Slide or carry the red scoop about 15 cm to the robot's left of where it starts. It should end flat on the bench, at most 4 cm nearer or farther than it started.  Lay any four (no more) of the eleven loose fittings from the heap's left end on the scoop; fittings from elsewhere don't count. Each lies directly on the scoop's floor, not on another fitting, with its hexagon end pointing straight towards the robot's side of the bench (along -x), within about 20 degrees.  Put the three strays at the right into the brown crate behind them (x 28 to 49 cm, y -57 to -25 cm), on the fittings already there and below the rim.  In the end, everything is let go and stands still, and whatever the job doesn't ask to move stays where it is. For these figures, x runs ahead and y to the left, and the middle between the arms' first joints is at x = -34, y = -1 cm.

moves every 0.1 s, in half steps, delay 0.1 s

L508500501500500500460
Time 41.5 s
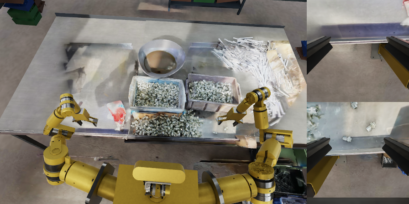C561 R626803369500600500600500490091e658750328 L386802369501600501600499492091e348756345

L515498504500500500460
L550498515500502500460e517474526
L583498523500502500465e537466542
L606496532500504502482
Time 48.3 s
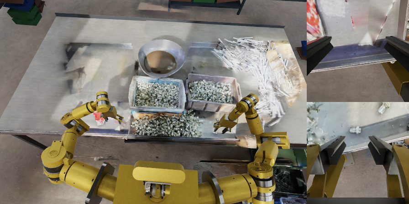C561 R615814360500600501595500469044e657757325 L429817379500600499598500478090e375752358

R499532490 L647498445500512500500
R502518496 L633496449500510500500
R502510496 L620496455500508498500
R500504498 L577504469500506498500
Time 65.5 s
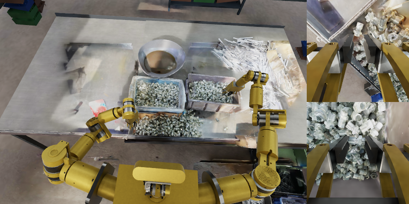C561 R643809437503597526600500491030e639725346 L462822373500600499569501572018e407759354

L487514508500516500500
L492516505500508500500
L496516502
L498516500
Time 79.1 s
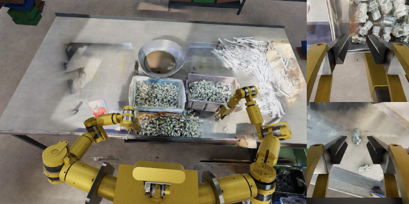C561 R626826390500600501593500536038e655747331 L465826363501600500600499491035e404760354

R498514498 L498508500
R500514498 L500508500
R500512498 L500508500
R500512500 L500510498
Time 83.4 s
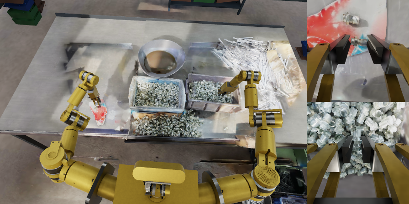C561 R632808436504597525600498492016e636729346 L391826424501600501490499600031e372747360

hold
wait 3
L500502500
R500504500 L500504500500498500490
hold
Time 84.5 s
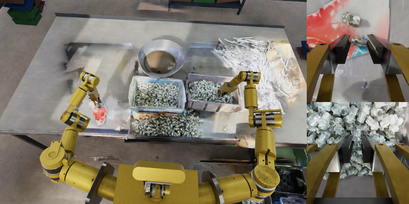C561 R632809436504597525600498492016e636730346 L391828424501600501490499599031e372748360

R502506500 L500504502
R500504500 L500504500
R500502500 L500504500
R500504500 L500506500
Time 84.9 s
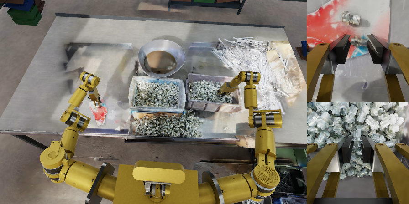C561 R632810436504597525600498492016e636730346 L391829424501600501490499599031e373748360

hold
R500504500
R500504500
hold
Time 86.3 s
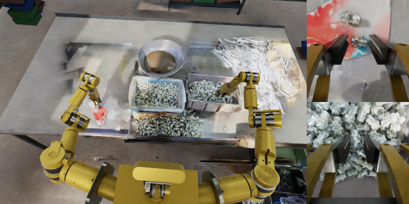C561 R632811436504597525600498492025e636730346 L391829424501600501490499599039e373748360

hold
R500494500 L500488500
R500490500 L500478500
R500468498 L504450498500504500500
R500446498 L509426495500508500500
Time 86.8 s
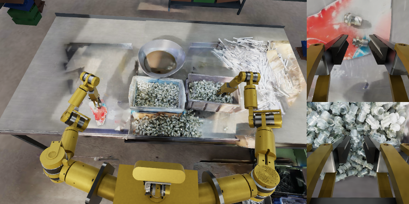C561 R631810435503597525600499492025e637729346 L390827423500600500491500600039e373748360

R502424486500508502500 L532438478502530500500
R503412472498514502500 L552460462502550500500
R506420447496522502500 L570486442500566500500
R506432425494530505500 L583498430500578500500
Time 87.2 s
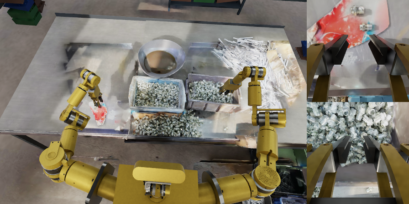C561 R631795430504597523599500484025e639725346 L398816417500600500517500599039e372746361

R512460408492534503500 L590504424500584500500
R513482398490538503500 L590502424500584500500
R512504392489540505500 L590502424500584500500
R512514394491540505500 L590502424500584500500
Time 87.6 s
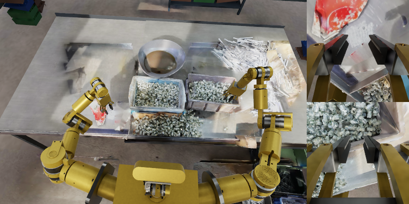C561 R632787410505599515591502458025e648728342 L417815401500600500571500570039e376751359

R514534392491538505500 L592502421500584500500
R514550392489538505500 L592500421500584498500
R514566392488538503500 L592500423500584500500
R512574394488536503500 L592500423500584500500
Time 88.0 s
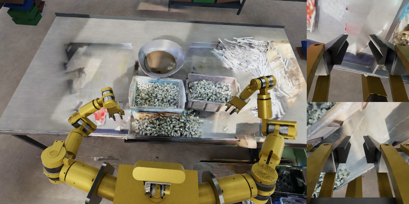C561 R632794388503600507574503432025e657738334 L435816385500600500599500515039e384754359

R512580412490528503500 L592500423500584500500
R511578432492524503500e546536443 L592500423500584500500
R507576455494514501500e535526454 L583498430500574500500
R511572475496506498500 L572498440500564500500
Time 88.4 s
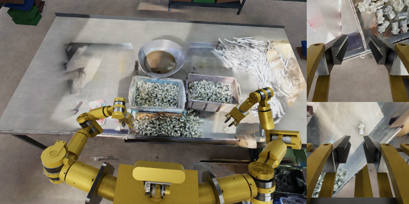C561 R633808372500600501558501419025e665747324 L453817369499600499589500455039e396754359

R505558487 L546506463500540498500
R503546492 L526514481500520498500
R502528496 L507518493500508500500
R502514496 L502520498
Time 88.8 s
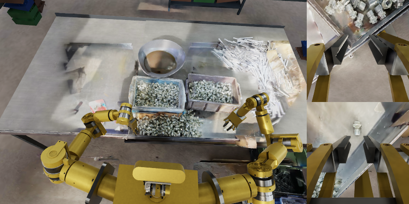C561 R634819370501600500557500418025e667751319 L462818363500600500574500433039e402753358

R502504498 L500512498
L498504498
hold
hold
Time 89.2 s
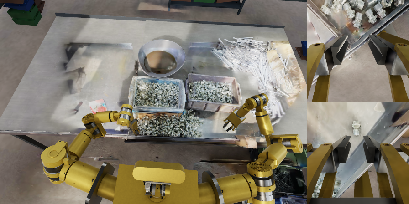C561 R634820370501600500557499418025e667752319 L462820362500600500574500433039e402754358

R505504506500498500512 L505502506500500500485
R511508509500496500512 L509506511500502500485
R513508511500498500508 L510506515500502500490
R513508509 L510506515
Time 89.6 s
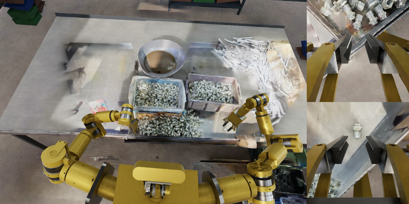C561 R635821371501600500558500419035e667752319 L463821363500600499573499432024e403754358

R511510509 L510506515502502500500
R511512509500498500500 L510506515
R511512507 L509510511
R511514507498498500500 L507514509
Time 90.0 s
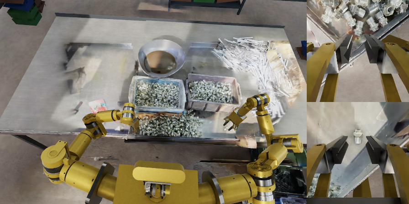C561 R637823373500600500559500419035e668752318 L465823366500600500573500431023e404754358

R506516503 L502516504
R502516502 L500516500
R500514500 L500516500
R500512498 L500514500
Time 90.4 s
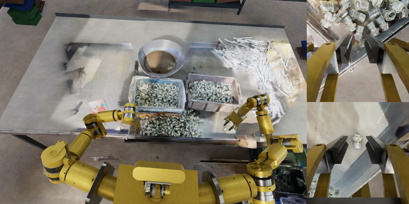C561 R639826374501600500560499420035e668752318 L466825367501600501573500431023e404754357

R500512498 L500514500
R500514500 L498514500
R500514500 L498512498
R500512498 L498512498
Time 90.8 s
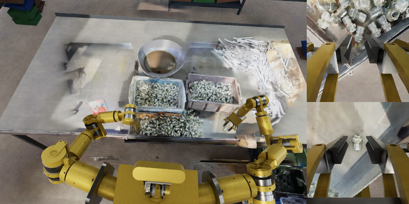C561 R639828374501600500560499420035e668753317 L466828367501600501573500431023e404756357

R500512498 L500512500
R500512498 L500514500
R500508498 L500508500
hold
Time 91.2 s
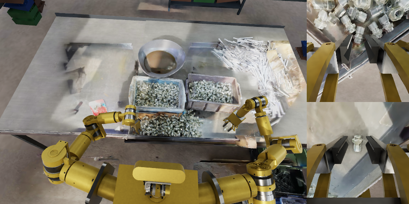C561 R639831374501600500560499420035e668754317 L466830367501600501573500431023e403757356

hold
hold
R500500500500500500464 L500500500500502500477
R500500500500500500464 L498500500500502500477
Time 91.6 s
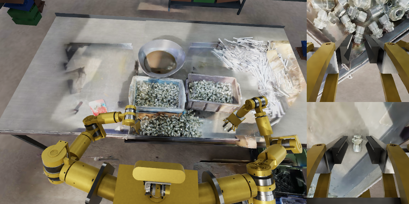C561 R639831374501600500560499420030e668754317 L466830367501600501572500431021e403757356

R500500500500500500476 L498500500500500500482
R500500500500500500484 L500500500500500500483
R500500500500500500484 L500500500500500500482
R500500500500500500484
R500492500 L500488500
R500486500 L500476500
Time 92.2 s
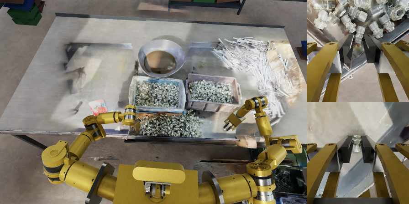C561 R639831374501600499560499420017e668754317 L466830367500600500572500431018e403756356

R500456502 L502446502
R498428502 L502422502
R499408512504498500490 L485438514500496500490
R498400516 L466464522500492500490
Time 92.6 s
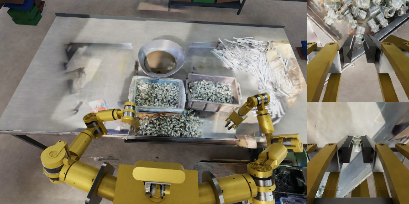C561 R639821373501600498560498420016e667750320 L464820367499600500572500431018e403752358

R489396542506488499490 L426486538502480500490
R477396567508478497490 L395496552502474500490
R460396595512468497490 L372500559500470500490
R450398614516460496490 L366500561498466500490
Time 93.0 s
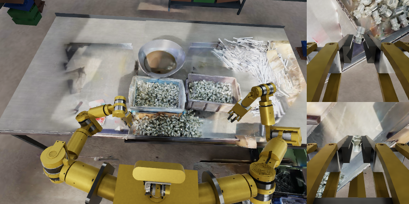C561 R637801382503600502569499428016e661741330 L449816376500600501581501442018e391751360

R447420621516458496490 L364502563500466500490
R447444621513456494490 L364502563500466500490
R447472619513456494490 L362500562500466500490
R447488619514458496490 L362500562500466500490
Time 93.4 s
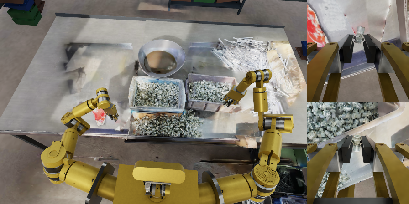C561 R628788407505599513589502454016e647729342 L422816388500600500593500462018e371751358

R450514612511458495490 L366500559500466500490
R450530608511460495490 L368500559498466502490
R457552583508468495490 L394512546498474502490
R465564562506476497490 L423524533500480500490
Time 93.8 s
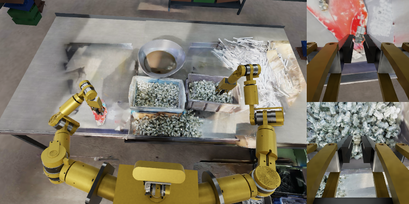C561 R620792430504597524599500483016e635724347 L396818400499600499599500484018e357749354

R479562532502486500490 L460544517500490500490
R489556509 L482558504
R496538502 L496546496
R498520498 L497528494
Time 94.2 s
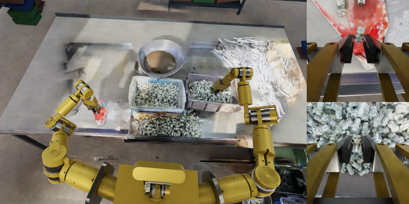C561 R616804437502597526600500491017e629726348 L389825404500600500600500490018e353750351

R500506500 L498512498
hold
hold
hold
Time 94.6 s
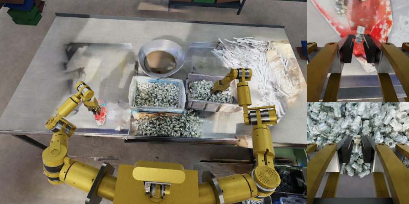C561 R616805437502597526600500492016e629727348 L388828404500600500600500490018e353751350

hold
R500502500 L500502500500484500490
R500504500 L502504500502468500490
L502504498500480500490
R500504500 L500504498500484500490
R500504500 L500504500500476500490
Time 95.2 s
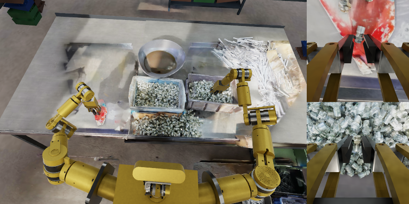C561 R616806437502597526600500492016e629727348 L388828404500600500600500506018e353752350

L500502500500486500490
R500504500 L502502500500492500490
R500506500 L500504500500490500490
hold
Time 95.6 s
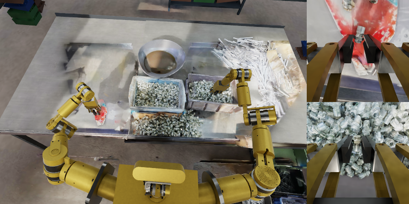C561 R616806437502597526600500492016e629727348 L388829404500600500599500517018e353752350

L500504500
R500504500 L502504500
hold
R500504498
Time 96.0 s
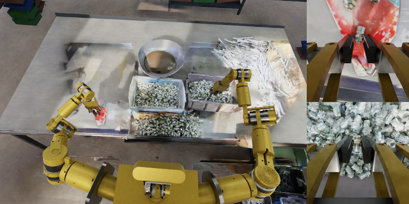C561 R616807437502597526600500492016e629728348 L388829404500600500598500519018e353753350

R500500500
hold
hold
hold
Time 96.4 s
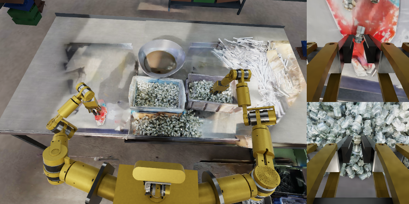C561 R616807437502597526600500492016e629728348 L388830404500600500598500519018e353753350

hold
R500502500
R500506498
R500504500
R500504500
R500504500
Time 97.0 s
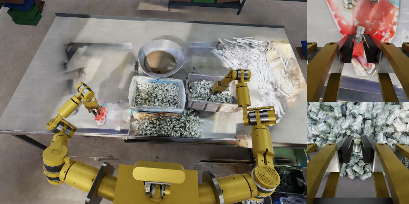C561 R616807438502597526600500492016e629728348 L388830404500600500598500519018e353753350

hold
R500504500
R500500500
hold
R500500500
hold
R500500500500500500514 L500500500500500500514
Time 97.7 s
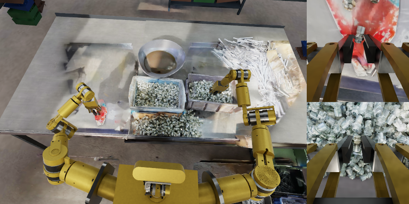C561 R616808438502597526600500491016e628728348 L388830404500600500598500519018e353753350

R500500500500500500510 L500500500500500500509
R500500500500500500508 L500500500500500500508
hold
hold
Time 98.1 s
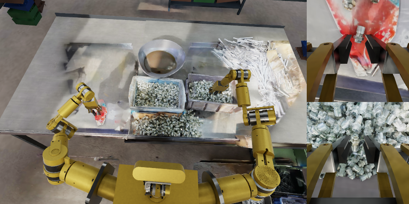C561 R616808438502597526600500491025e628728348 L388830404500600500598500519026e353753350

hold
R500496500 L500488500
R500492500 L500476500
R500472500 L506448499500502500500
R500452500 L512424499
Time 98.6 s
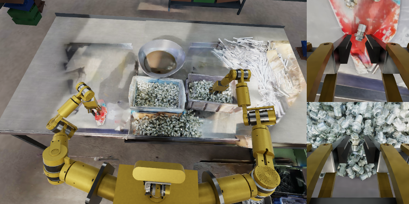C561 R616807437502597526600500491025e628727348 L388827402499600499598501519026e354752350

R503432492 L543438487502514500500
R506420481 L572462474502526498500
R515420458496500500500 L602486456502534498500
R521424439494500501500 L621496446502540500500
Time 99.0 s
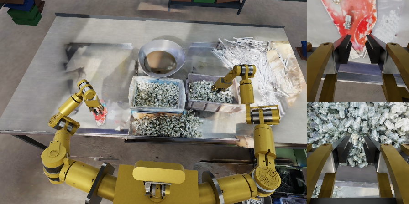C561 R616794433502597524600500492025e631723348 L398816398500600500600500507026e358750354

R526444425494500499500 L630500439500544500500
R533462414494500499500 L632500437500544500500
R532484412492500499500 L632500439500544500500
R533498414492500499500 L632500437500544498500
